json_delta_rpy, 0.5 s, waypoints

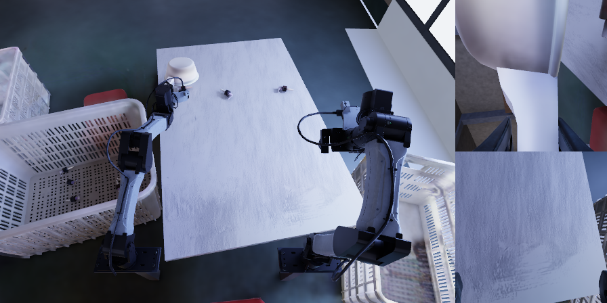R 274 -355 732, 46 0 -89, 0 -100 1, 98. L 737 259 536, 98 16 -13, -14 0 -99, 32. Camera -160 -10 1344, 55 -2 -83, 0 -100 2

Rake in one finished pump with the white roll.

{"right": {"position": {"x": 0.0, "y": 0.0, "z": 0.1}}, "left": {"position": {"x": -29.1, "y": 3.2, "z": -64.7}, "rotation": {"roll": -2.3, "pitch": 4.5, "yaw": -1.1}, "grip": 0.00}}
